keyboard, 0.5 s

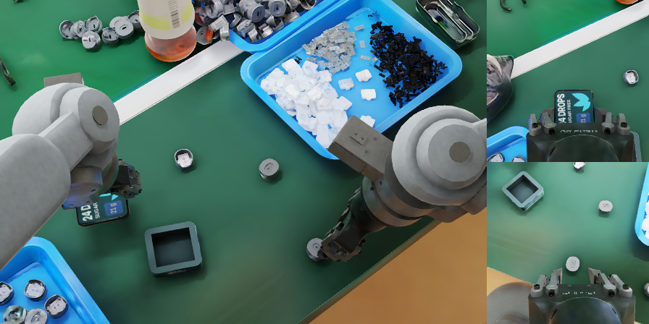R 111 909 447, -26 95 17, 55 0 83, 44. L -188 904 505, -6 95 30, 98 0 20, 67. Camera 954, 0 85 53, 100 0 0

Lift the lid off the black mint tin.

R> x1 L> a21 f7 w12 x6
